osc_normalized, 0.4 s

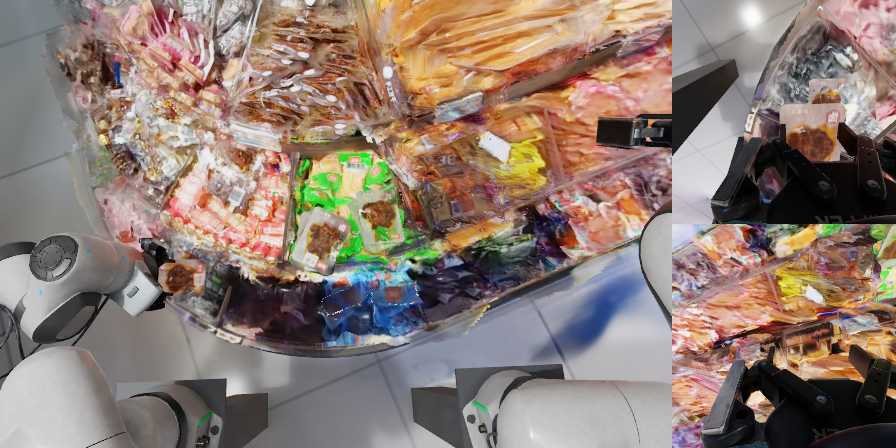R 349 -370 1295, 50 0 -87, 1 100 1, 88. L 282 349 810, 9 -16 -98, 99 -4 10, 65. Camera 78 9 1852, 28 -1 -96, -4 -100 0

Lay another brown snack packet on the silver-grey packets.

[0.000, 0.000, 0.000, 0.000, 0.000, 0.000, -1.00, 0.143, -0.004, -0.225, -0.057, -0.099, 0.006, -0.47]
